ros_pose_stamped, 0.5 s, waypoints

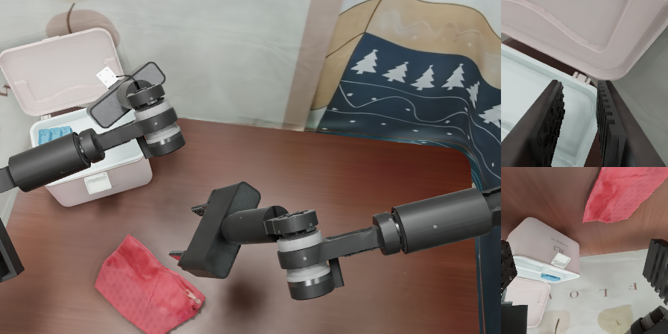R 359 94 215, 17 59 -79, -96 27 -1, 79. L 643 294 186, 48 45 -75, 76 -64 10, 20. Camera 70 -43 1045, 46 5 -89, 11 -99 0
right_pose: {position: {x: 0.3587, y: 0.0939, z: 0.2148}, orientation: {x: -0.575, y: 0.752, z: 0.192, w: 0.259}}
right_gripper: {position: 0.0792}
left_pose: {position: {x: 0.6433, y: 0.2940, z: 0.1861}, orientation: {x: -0.840, y: -0.411, z: -0.340, w: 0.105}}
left_gripper: {position: 0.0199}

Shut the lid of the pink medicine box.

right_gripper: {position: 0.0797}
left_pose: {position: {x: 0.6636, y: 0.2852, z: 0.1708}, orientation: {x: -0.877, y: -0.251, z: -0.398, w: 0.095}}
left_gripper: {position: 0.0201}
